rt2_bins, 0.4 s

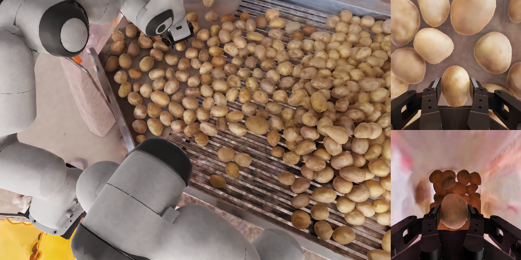R -22 25 -105, -5 -24 -97, -95 -30 13, 40. L 697 228 18, 14 -1 -99, -73 67 -11, 41. Camera 34 -153 995, 32 15 -93, 42 -91 0

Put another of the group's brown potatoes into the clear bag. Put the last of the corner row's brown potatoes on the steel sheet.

0 123 126 67 128 128 128 255 128 128 123 128 128 128 253
